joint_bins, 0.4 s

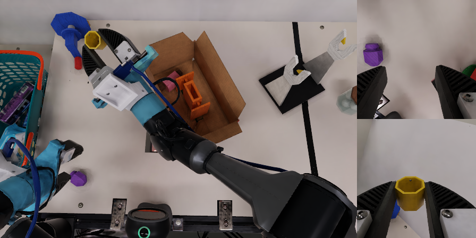R joints 52 109 -66 19 -47 -40, 392 140 261, 77 63 11, 53 -73 43, 33. L joints -32 43 -35 7 61 -93, 164 220 128, 43 -14 -89, 77 -47 44, 60. Camera 110 -32 700, 27 1 -96, 1 -100 -1

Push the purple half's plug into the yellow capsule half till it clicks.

128 128 128 128 128 128 0 113 128 138 128 134 116 181
